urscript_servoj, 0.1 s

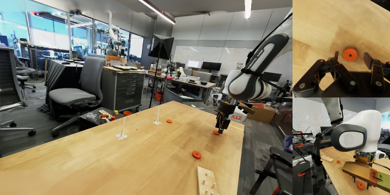R joints -12 26 -5 -141 10 167 -52, 443 -155 30, 0 0 -100, -42 91 0, 60. Camera 363 607 359, 63 -71 -30, -71 -69 13
servoj([-0.2167, 0.4487, -0.0907, -2.4584, 0.1703, 2.9087, -0.8999])
rq_move(74)

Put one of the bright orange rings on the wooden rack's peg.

servoj([-0.2143, 0.4500, -0.0910, -2.4581, 0.1698, 2.9098, -0.8974])
rq_move(78)
